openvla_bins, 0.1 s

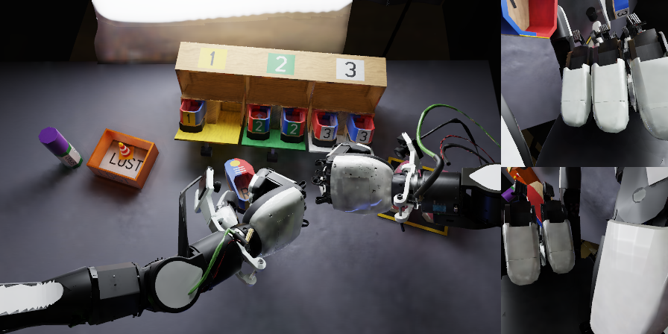R 168 9 690, -5 25 97, 100 4 4, 44, tips 39 106 69, 43 37 75, 22 73 5, 37 71 -9, 48 71 -25. L -2 44 644, -13 18 98, 96 -24 17, 37, tips 44 -103 71, 44 -39 74, 22 -72 11, 34 -72 -3, 47 -70 -18. Camera 726, 0 -40 -92

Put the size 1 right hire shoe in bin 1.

128 128 128 128 128 128 138 128 128 128 128 128 128 128 128 128 128 128 128 128 128 128 124 119 126 123 132 133 55 128 128 128 128 128 128 128 128 128 128 128 128 128 128 128
